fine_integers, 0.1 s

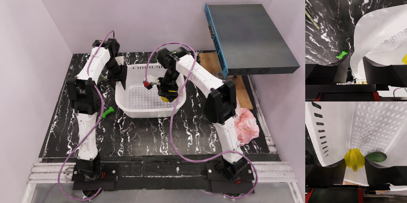R 341 -39 120, -20 31 -93, 96 23 -13, 57. L 412 213 107, 0 -14 -99, -6 -99 14, 45. Camera -116 24 852, 50 2 -86, 0 -100 -2
34141,-3933,11984,-17504,-21659,-1655,5696,41242,21315,10661,29984,-878,131,4528

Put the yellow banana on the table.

34184,-4681,11896,-17643,-21510,-1256,5040,41242,21317,10661,29986,-877,131,4579
